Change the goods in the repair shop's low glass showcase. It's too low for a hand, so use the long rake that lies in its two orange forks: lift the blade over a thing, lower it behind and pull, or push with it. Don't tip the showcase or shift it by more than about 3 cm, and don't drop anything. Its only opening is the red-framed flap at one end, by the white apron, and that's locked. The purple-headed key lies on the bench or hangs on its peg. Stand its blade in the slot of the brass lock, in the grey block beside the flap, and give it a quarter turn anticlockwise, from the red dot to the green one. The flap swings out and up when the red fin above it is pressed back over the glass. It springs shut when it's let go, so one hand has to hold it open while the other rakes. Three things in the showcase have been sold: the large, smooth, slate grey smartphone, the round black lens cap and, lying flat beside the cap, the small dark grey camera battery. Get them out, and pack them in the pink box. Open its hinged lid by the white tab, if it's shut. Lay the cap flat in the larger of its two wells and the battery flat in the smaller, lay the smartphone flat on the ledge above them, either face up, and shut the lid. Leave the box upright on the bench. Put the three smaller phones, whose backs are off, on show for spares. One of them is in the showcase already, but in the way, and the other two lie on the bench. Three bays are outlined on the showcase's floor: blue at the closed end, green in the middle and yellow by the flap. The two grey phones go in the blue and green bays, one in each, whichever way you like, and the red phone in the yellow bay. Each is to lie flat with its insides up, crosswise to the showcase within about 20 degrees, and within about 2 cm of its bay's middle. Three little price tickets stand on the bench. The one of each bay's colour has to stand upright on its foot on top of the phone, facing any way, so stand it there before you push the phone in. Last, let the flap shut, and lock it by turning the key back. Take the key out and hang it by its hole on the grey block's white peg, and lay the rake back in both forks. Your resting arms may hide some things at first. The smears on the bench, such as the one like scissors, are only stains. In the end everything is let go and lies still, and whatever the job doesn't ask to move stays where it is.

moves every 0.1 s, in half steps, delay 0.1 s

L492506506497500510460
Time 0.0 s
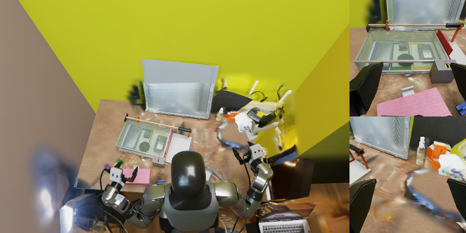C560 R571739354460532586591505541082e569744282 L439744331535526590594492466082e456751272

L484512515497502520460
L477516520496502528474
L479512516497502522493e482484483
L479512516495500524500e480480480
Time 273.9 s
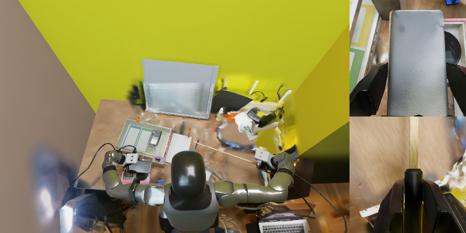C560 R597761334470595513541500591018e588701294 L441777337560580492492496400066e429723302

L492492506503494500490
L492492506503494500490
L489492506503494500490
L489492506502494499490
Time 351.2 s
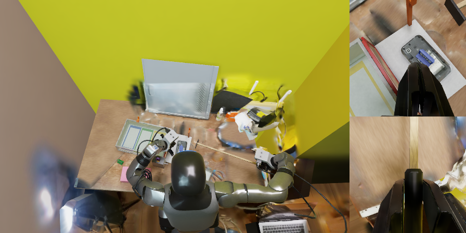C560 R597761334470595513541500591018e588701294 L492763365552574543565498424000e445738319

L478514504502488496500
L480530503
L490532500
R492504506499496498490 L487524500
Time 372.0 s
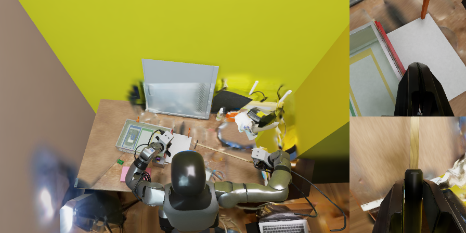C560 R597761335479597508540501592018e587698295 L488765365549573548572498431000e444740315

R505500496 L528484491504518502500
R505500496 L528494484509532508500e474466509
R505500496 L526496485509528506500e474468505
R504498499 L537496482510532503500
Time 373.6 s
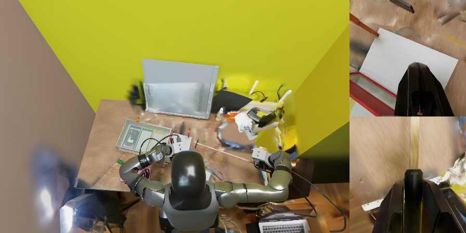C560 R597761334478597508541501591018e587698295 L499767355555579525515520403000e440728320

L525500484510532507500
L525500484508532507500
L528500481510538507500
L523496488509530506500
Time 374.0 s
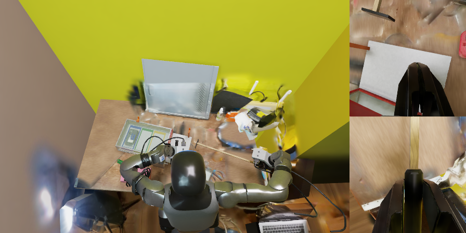C560 R597761334478597508541501591018e587698295 L502768352554582518494525403000e441726323

L524500485510530507500
L528500481510536510500
L525496486509530506500
L524500485508532507500
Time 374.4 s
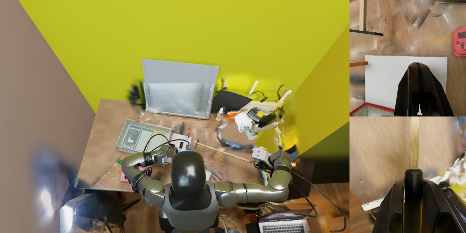C560 R597761334478597508541501591018e587698295 L505769349552585512475529408000e443725326

L525502484509536508500
L522498489509530506500
L521500484510530507500
L524500482510536510500e521502514
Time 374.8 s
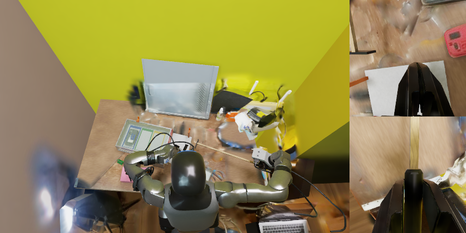C560 R597761334478597508541501591018e587698295 L507770347549587507458530414000e446724328

L522498486510530507500e520502513
L520500487510530507500
L522500486510536510500
L522498489509530508500
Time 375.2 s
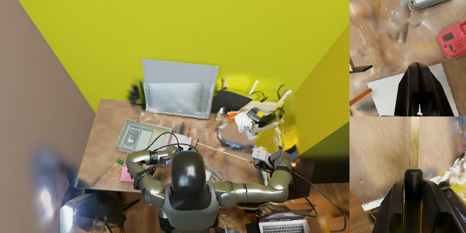C560 R597761334478597508541501591018e587698295 L510771344544590503442531425000e449724330

L519502486509532508500
L521502482510536510500
L520498487508530507500
L519502486509530508500
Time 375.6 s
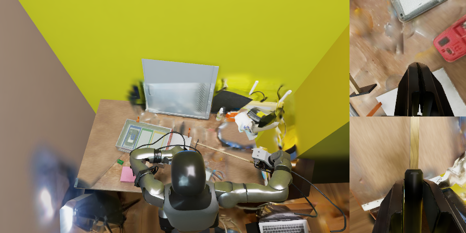C560 R597761334478597508541501591018e587698295 L513771342539592499427530438000e453722333

L521502484510536510500
L520500487509530508500
L518502487509530508500
L521502484510536510500
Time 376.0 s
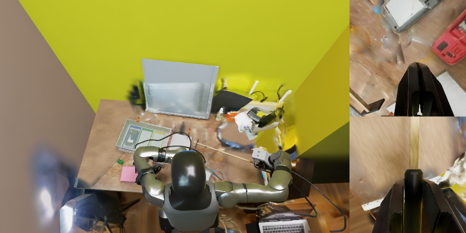C560 R597761334478597508541501591018e587698295 L515772339533594497416528453000e457721335

L520498487509530508500
L518500487509530508500
L520502483510534510500e533500508
L518500487509530508500e528502507
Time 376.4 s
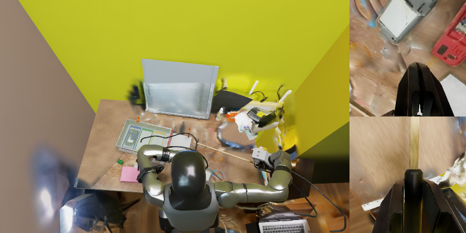C560 R598761334478597508541501591018e587698295 L518773337527596496408524469000e462720337

L519500488509530508515
L520502487510534510515
L519500488509530508511
L514502489507528510516
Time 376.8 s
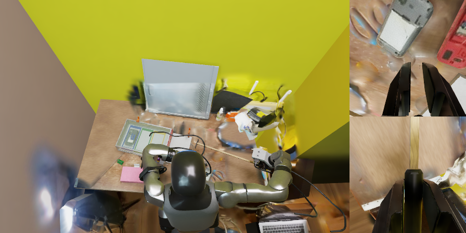C560 R598761334478597508541501591018e587698295 L521774334521598496403520488014e468720338

L516502488507528510515
L519500486509530508508
L514500489509528508516
L514500492507526510515
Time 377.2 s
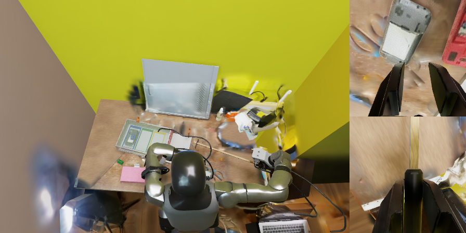C560 R598761334478597508541501591018e587698295 L524775332515599497401515504032e473719339

L516500491506526508508
L514500492506524508500
L511500492506522505515
L511500492506520505515
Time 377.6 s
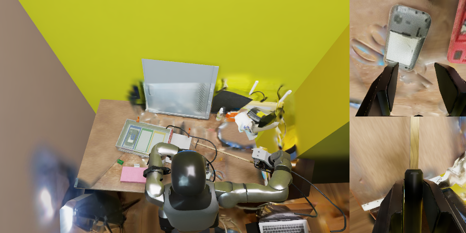C560 R598761334478597508541501591018e587698295 L526775331509600499402509517046e478718339

L511498492505518506509
L511498494505516506500
L509498496504516505500
L508498494504516505500
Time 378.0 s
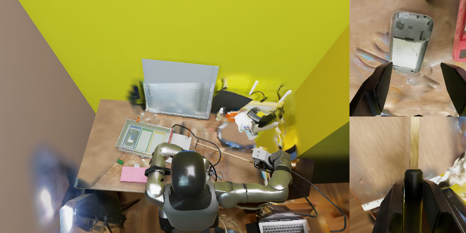C560 R598761334478597508541501591018e587698295 L528776329506600501404506527058e482718338

L508498497504512502500
L509498496504512502515
L509498496504512502515
L511498494504514505508
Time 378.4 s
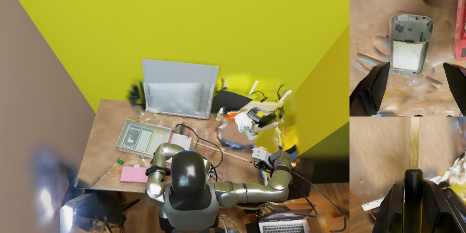C560 R598761334478597508541501591018e587698295 L528776329504600502405504533068e484717338

L510498493504516505500
L508498494504516505500
L508498494504516505500
L509498496504514505500
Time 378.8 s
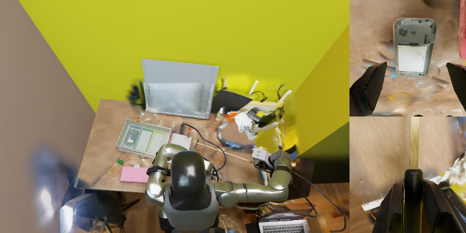C560 R598761334478597508541501591018e587698295 L530776327502600503408501540073e487717337

L508498497502510503500
L504498499501506502500
L503496500
L503496498
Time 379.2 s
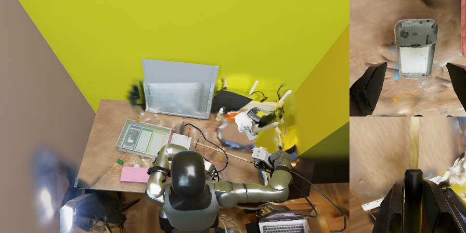C560 R598761334478597508541501591018e587698295 L531777327501600504410499544073e488717337

L503496498
L504496499
L503496500
L503496500
L503496500
L503496500
L503496500
L503496500
L503496500
L503496500
L503496498
L503498498
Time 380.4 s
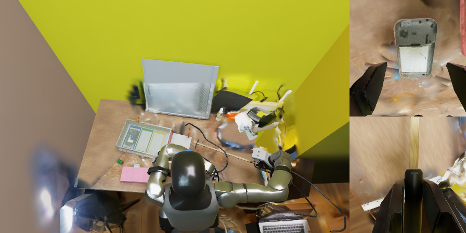C560 R598761334478597508541501591018e587698295 L531777327501600505411499545073e488717337

L503498498
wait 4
L502502499
L500506500
L498508501500498500500
L498512501
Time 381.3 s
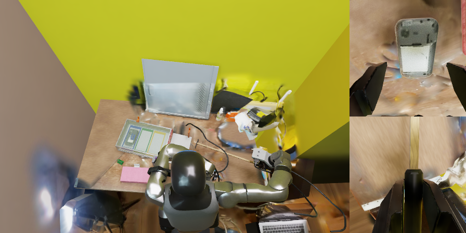C560 R598761334478597508541501591018e587698295 L531777327501600505411499545073e489717337

L498512501
L498512501
L498512501500498500500
L498512501
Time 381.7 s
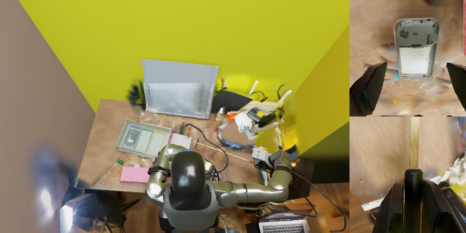C560 R598761334478597508541501591018e587698295 L531778327501600505410499544073e489717337

L497512500
L497512500
L497512500500498500500
L498512501
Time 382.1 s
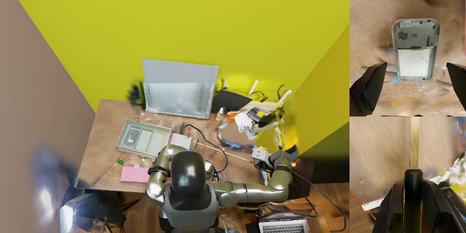C560 R598761334478597508541501591018e587698295 L531780327501600505410499544073e489718336

L498512501
L498514501
L499512498501498502500
L499512498
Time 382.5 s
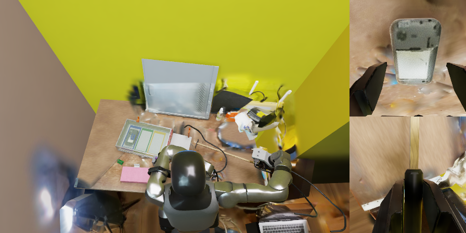C560 R598761334478597508541501591018e587698295 L530781328501600505410499543073e489719336

L497512500
L497512500
L498514501
L500512500
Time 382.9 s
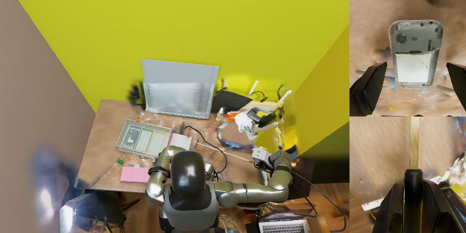C560 R598761334478597508541501591018e587698295 L530783328500600506409498542073e489720336

L499512498
L499510498
L499510498
L499510498
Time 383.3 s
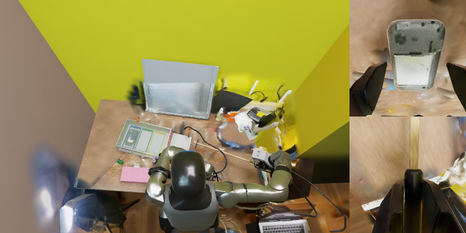C560 R598761334478597508541501591018e587698295 L531784328500600506409498541073e489721335

L498512497
L498512497
L499512498
L497512500
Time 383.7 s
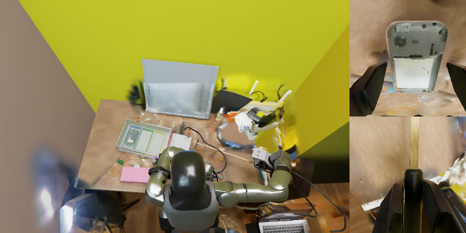C560 R598761334478597508541501591018e587698295 L531786328500600506409498541073e490722335

L498512497
L500500500
hold
hold
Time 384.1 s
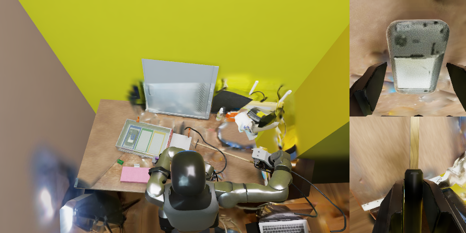C560 R598761334478597508541501591018e587698295 L531786328501600506409498542072e490722335

hold
hold
L500502500500500500460
L500502500500500500460
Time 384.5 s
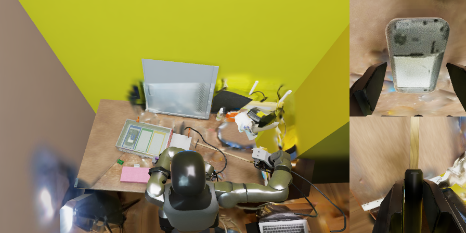C560 R598761334478597508541501591018e587698295 L531786328501600506409498542066e490722335

L500500500500500500460
L499502498500500500460
L499502498500500500460
L499502498500500500460
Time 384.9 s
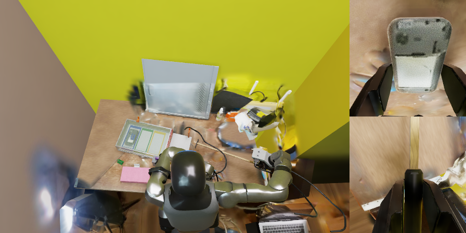C560 R598761334478597508541501591018e587698295 L531786329501600506409498542054e490722335

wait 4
L497480500
L496458501
L481430522499496498490
L469416541499494498490
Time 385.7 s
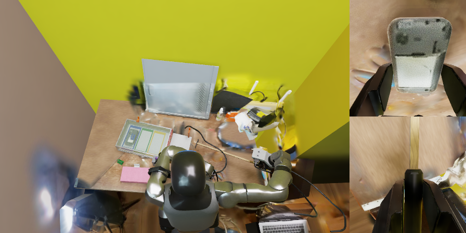C560 R598761334478597508541501591018e587698295 L530782329500600507409497542054e488719336

L454414555499494498490
L453420553496496498490
L461448544
L474472529
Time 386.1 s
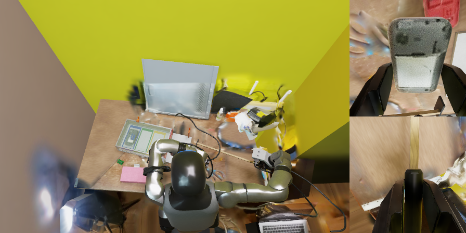C560 R598761334478597508541501591018e587698295 L521768340499600508407497536054e478710340

L484486522498500497490e476500501
L482488529e476502501
L484488529500496497490
L482488533
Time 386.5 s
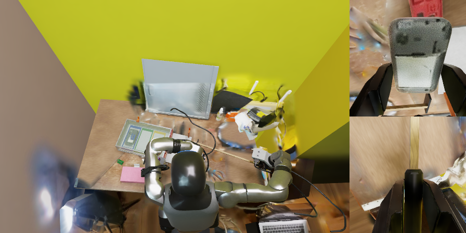C560 R598761334478597508541501591018e587698295 L517766343500600505407498536054e473709340

L481488532
L488490524
L490492523503498498490
L488492527
